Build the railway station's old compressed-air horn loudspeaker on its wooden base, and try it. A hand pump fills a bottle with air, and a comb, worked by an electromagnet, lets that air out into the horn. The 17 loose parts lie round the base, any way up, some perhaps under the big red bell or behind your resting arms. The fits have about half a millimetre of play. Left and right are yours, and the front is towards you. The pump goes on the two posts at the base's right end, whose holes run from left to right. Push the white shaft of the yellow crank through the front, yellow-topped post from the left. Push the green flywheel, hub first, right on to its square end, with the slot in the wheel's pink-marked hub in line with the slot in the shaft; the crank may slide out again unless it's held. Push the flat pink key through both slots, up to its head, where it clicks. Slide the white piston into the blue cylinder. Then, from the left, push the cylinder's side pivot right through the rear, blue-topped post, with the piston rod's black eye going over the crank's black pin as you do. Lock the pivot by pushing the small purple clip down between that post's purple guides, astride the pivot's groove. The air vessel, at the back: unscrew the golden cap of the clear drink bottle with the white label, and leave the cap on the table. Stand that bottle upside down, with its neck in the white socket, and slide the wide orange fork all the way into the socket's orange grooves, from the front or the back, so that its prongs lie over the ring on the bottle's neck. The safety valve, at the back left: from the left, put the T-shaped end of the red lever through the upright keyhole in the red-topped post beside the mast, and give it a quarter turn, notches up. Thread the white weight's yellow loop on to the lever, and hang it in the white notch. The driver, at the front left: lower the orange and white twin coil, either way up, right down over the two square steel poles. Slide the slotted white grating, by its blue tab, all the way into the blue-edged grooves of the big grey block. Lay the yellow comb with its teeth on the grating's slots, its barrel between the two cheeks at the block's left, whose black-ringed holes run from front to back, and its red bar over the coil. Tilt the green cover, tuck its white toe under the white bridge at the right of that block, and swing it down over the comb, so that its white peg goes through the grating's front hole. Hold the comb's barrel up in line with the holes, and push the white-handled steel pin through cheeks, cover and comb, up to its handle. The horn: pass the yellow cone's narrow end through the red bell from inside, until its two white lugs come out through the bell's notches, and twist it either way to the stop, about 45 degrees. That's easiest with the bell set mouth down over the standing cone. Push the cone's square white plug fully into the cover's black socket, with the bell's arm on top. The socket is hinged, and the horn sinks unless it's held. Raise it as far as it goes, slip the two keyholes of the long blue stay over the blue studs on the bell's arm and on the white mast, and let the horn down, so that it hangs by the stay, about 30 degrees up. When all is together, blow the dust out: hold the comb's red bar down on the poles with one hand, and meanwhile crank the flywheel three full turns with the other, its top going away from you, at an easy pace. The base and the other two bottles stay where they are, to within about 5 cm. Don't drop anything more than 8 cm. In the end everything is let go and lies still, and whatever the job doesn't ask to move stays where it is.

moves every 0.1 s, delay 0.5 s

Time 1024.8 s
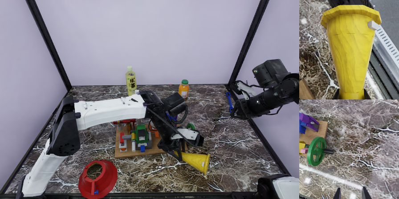C541 R581611353479588542596510528026 L528633323549578461454485412028

L483431507490485491490
L477445507486483494490
L474453510484481494490
L471464509481481495490
L474470510481481494490
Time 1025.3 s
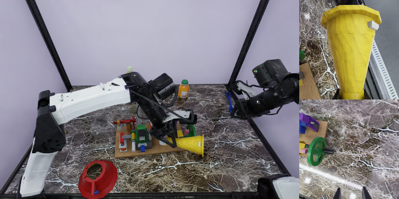C541 R581611353479588542596510528026 L521616325555575463472475407028

L479472512481481492490
L481471513482481491490
L482469513483481491490
L481467513484481490490
L481468513484482491490
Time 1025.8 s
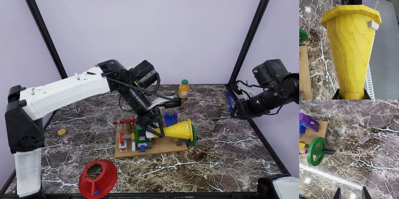C541 R581611353479588542596510528026 L509606327559571462494457410028

L480470513484482491490
L482471513485483491490
L485474511487485491490
L489473510490488491490
L497473509495492490490
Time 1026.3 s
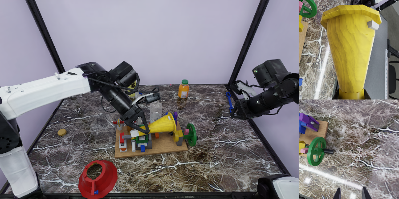C541 R581611353479588542596510528026 L497606330566564461519436426028

L498475509497494490490
L499477508498495491490
L497478508498495491490
L497477509499495491490
L497477508499495491490
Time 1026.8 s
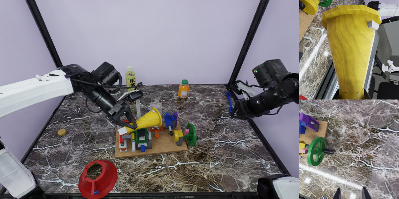C541 R581611353479588542596510528026 L487604332573558464536423448028

L497477508500495491490
L498477508501496491490
L501477507503498491490
L504477507504499491490
L505479506505500491490
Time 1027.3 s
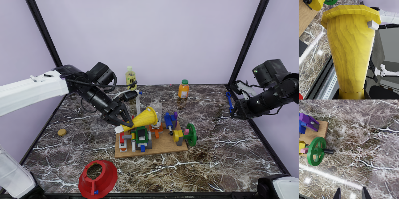C541 R581611353479588542596510528026 L484604333575556464540419458028

L505479506505501491490
L505479506505501491490
L505479506505501491490
L505480506506501491490
L505482506506500492490
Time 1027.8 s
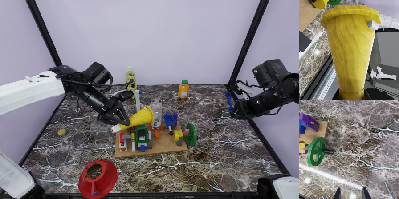C541 R581611353479588542596510528026 L482604334576554466543417464028

L504485504505500494490
L503491503503500497490
L501497502
L500503501
L500505500
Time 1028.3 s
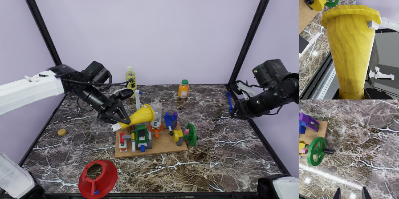C541 R581611353479588542596510528026 L482601334579552466539416463028

L500506500
L500506500
L500506500
L500506500
L500506500
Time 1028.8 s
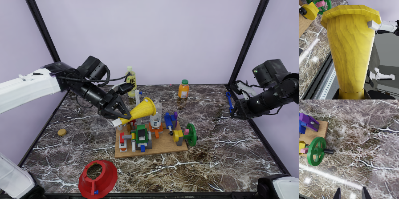C541 R581611353479588542596510528026 L483597335581549468534415459028

L499506500
L499505500
L489505503493495502490
L480505505487490503490
L470504507481485504490
L466497505479483503490
L466489500478484501490
L466487497478484500490
L467490496476484500490
L467493496475484501490
L467493496474484501490
L468493496474485501490
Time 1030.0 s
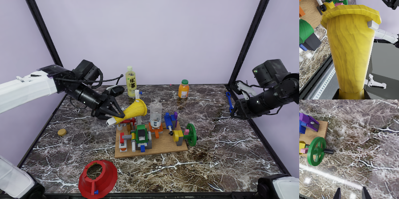C541 R581611353479588542596510528026 L475601340583549474544413479028

L467494495474485501490
L468494494474485501490
L468493494474484500490
L469493494474484500490
L469492494474484500490
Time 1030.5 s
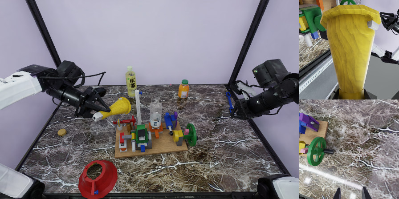C541 R581611353479588542596510528026 L461599345588545483548413515028

L470492494474484500490
L472497494474485500490
L473501496474485499490
L476514497473486499490
L477524497471486500490
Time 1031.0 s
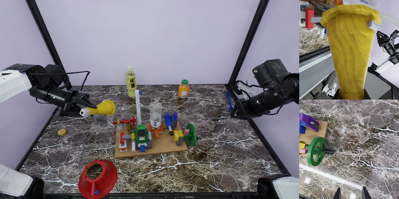C541 R581611353479588542596510528026 L449600348589545491544422545028

L479535496470487500490
L480539496469487500490
L486528495477491501490
L485529496478491502490
L483531498478491503490
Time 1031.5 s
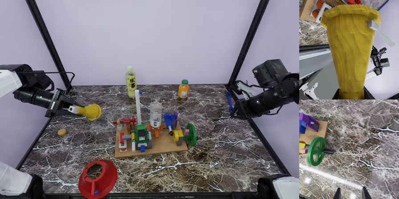C541 R581611353479588542596510528026 L437602350589545499533437570028

L486527497481492502490
L483533498479492502490
L483534498478491503490
L486527497481493503490
L486529496481493503490
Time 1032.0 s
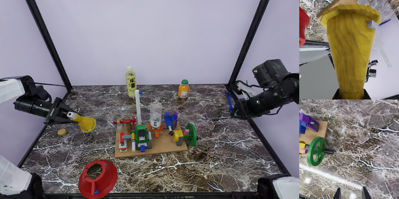C541 R581611353479588542596510528026 L431614351590544500521459589028

L488525495482494502490
L488526495482493502490
L490521494484495502490
L493518493487497502490
L495515493489498501490
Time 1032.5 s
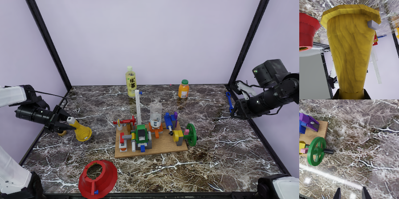C541 R581611353479588542596510528026 L425625353589545501510479597028

L496515492489498501490
L497514491489499501490
L497512491490499501490
L498510491491499501490
L498510491491499501490
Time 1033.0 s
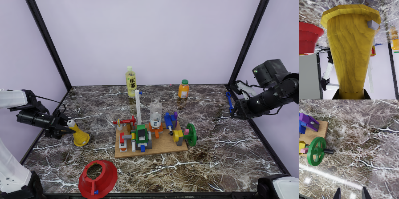C541 R581611353479588542596510528026 L421633354588547502503490599028

L499511490492500500490
L500509491492500500490
L500507490493501500490
L500504490493501500490
L500502490494501500490
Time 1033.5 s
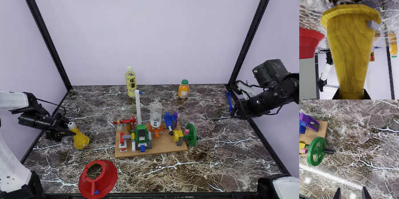C541 R581611353479588542596510528026 L420637354588547502501494600028

L500502490493501500490
L500501490493501500490
L501501490494501500490
L501500491494501500490
L501499493496500500490
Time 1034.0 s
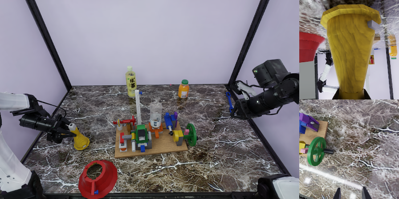C541 R581611353479588542596510528026 L420639354588547502500495600028

L501498496
L501498498
L501498500
L500498501
L500498501
L500498501
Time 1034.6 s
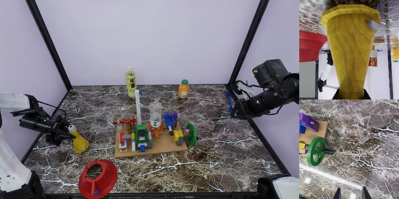C541 R581611353479588542596510528026 L419640352588548499501500600028

L500498501
hold
hold
hold
hold
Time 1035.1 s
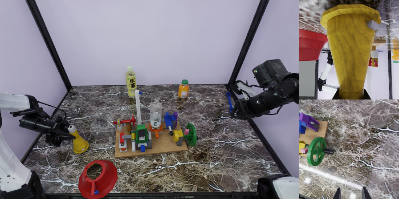C541 R581611353479588542596510528026 L420640351588548499501502600028

hold
hold
hold
L500502501
L500503501
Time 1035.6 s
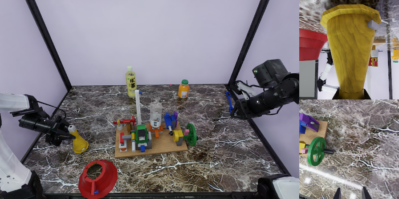C541 R581611353479588542596510528026 L420640352588548499501501600028

L500506501
L500509501
L500509501
L500510502
L500510503
L500509502
L500508502
L500507502
L500507502
L500506502
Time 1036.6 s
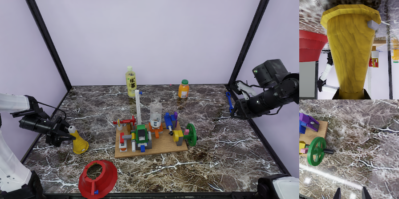C541 R581611353479588542596510528026 L420641351588548499501501600028

L500506502
L500504502
L500502501
hold
L500500500500500499514
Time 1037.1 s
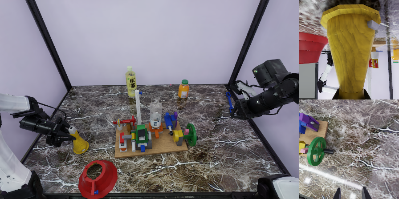C541 R581611353479588542596510528026 L420641351588548499501500600028

L500501500500500499514
L500500500500500499512
hold
hold
hold
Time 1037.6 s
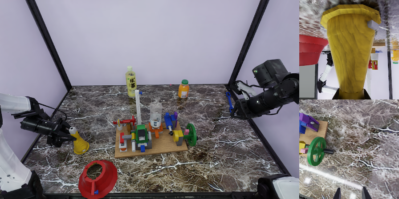C541 R581611353479588542596510528026 L420643352588548499500501600028

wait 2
L498497501
L495496501
L490493500
L487491500
L487491500
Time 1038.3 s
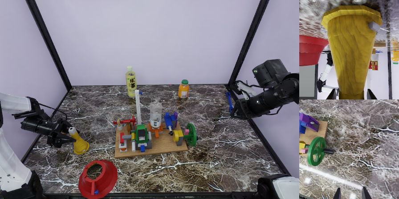C541 R581611353479588542596510528026 L420643351588548499501501600040

L489492499
L490493497498503501500
L490494497497503502500
L490495496497503502500
L490496495497503503500
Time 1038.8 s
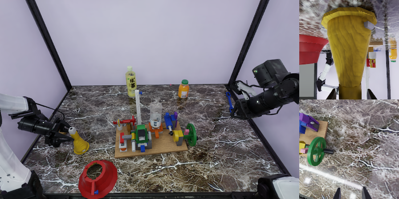C541 R581611353479588542596510528026 L417642352588547502499499600040

L492497494497503503500
L494499495497503503500
L496500495497503502500
L497500496497503502500
L497500496497503502500
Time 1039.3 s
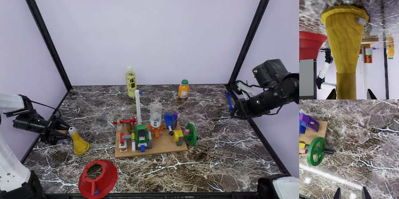C541 R581611353479588542596510528026 L414639353589545503498499600040

L497500497498503503500
L498500497498503502500
L499501497498502502500
L500501498
hold
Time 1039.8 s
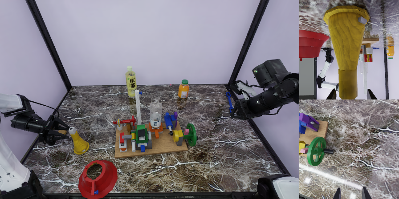C541 R581611353479588542596510528026 L413638353589546502498499600040

hold
hold
hold
L503496500502501500540
L506493499505503501540
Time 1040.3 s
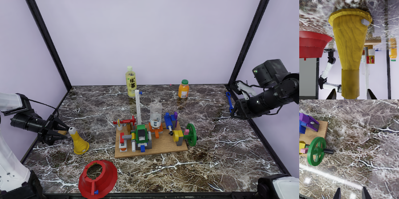C541 R581611353479588542596510528026 L412639352588548499501501600040

L512484497510508502540
L517476496515511504517
L522467495520515506511
L524463494523517507500
L524463493523517506500
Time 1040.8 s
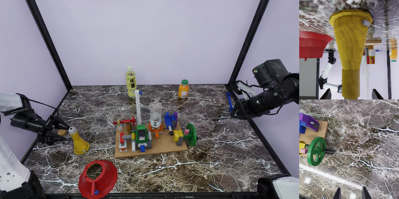C541 R581611353479588542596510528026 L412639352588548499501501600066

L524465492523518506500
L524466491522517506500
L523466492523518506500
L523465492523518506500
L523466493523518506500
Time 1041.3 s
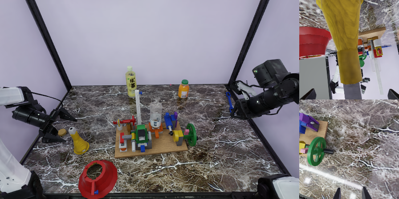C541 R581611353479588542596510528026 L418630351585553495516484597095

L523467493523517506500
L523467493524517507500
L522467494524517506500
L522466495525517506500
L522467496524517506500
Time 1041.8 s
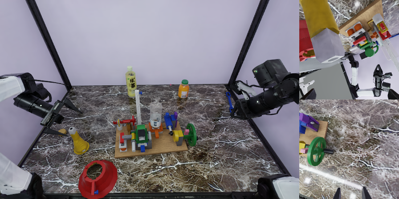C541 R581611353479588542596510528026 L427617348579561491539463584095

L522467496524517506500
L520473495522517507500
L518479494520516507500
L512499491511515509500
L508516489503514510500
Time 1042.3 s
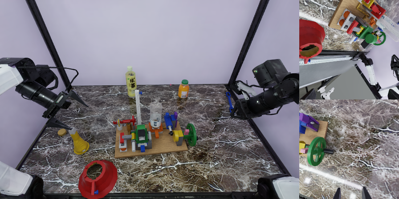C541 R581611353479588542596510528026 L437605345572569490559448562095

L503532488495512511500
L501542488490511512500
L499540489490509510500
L499540488489509510500
L499540486489509510500
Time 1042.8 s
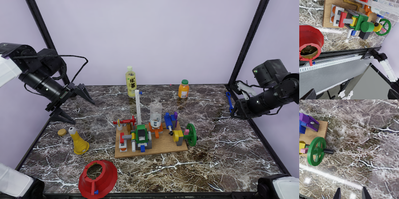C541 R581611353479588542596510528026 L444597341563577489574445538095

L500536486490509509500
L500539485488509510500
L500541485488509510500
L500536487490508508500
L500540486489509509500
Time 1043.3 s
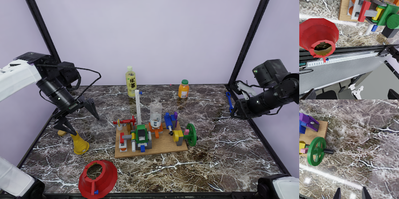C541 R581611353479588542596510528026 L445610336550582471585460536095

L500539489490509508500
L501537490491508507500
L501535492492508506500
L501530494495507504500
L501527494496506503500
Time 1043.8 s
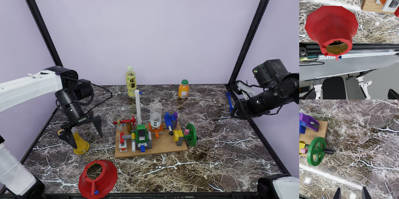C541 R581611353479588542596510528026 L444623330535580451592479533095

L501524494497505503500
L501521495498505502500
L501517497499504501500
L501516497499504501500
L500516496499504501500
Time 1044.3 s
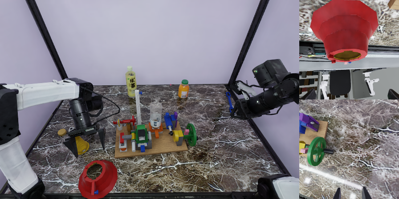C541 R581611353479588542596510528026 L444634325523574437596494528095

L501516496498504502500
L500516495498504502500
L500513496499503501500
L500510497
L500508498
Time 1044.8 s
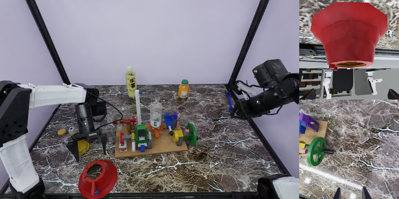C541 R581611353479588542596510528026 L444639324518571432597499525095

L500507499
L500507498
L500506499
L500504499
hold
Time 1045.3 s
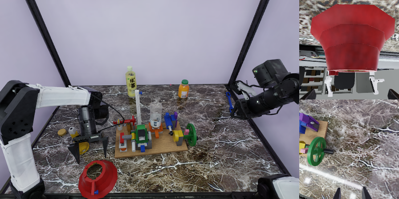C541 R581611353479588542596510528026 L444642323515569430597502523095

hold
hold
hold
hold
L501502497
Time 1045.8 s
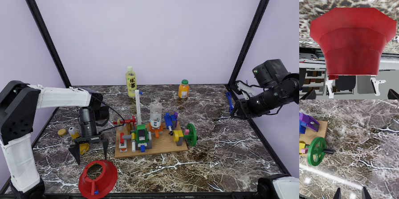C541 R581611353479588542596510528026 L444644322514570430598501522095

L502505495
L503509490500501500500
L505511489
L506511490502500499500
L506507495
L507505497502497498500
L507503498502497498500
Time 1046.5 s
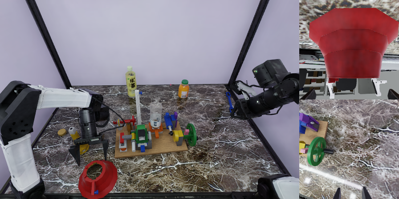C541 R581611353479588542596510528026 L444645321513570430598502520095

L506503496501497498500
L506503495501496499500
L506501496501496499500
L506500497501496499500
L506499497501496499500
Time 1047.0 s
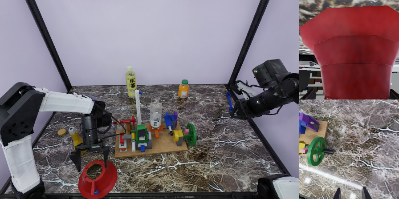C541 R581611353479588542596510528026 L444649317511570429599502516095

L506498498501496498500
L505496499501496498500
L505495500501496498500
L505494501501496498500
L505494501501496499500
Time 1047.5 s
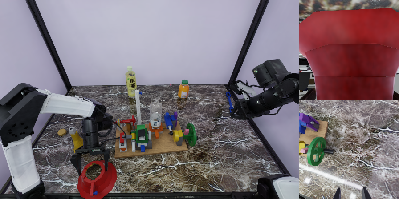C541 R581611353479588542596510528026 L445652315510570429599502516096

L505494501501496499500
L505494501501497498500
L504495500
L503498500
hold
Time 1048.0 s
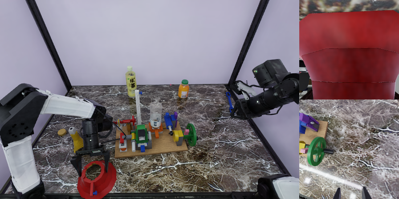C541 R581611353479588542596510528026 L445653315510570429599502516096

hold
hold
hold
L500501500500500500480
L500501500500500500480
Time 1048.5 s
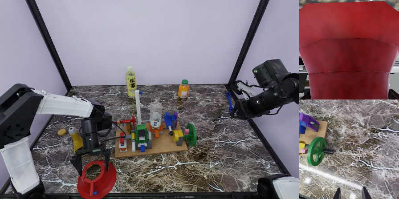C541 R581611353479588542596510528026 L446651315514571431598500519096

L500500500500500500486
L500500500500500500489
L500500500500500500489
L500500500500500500489
hold
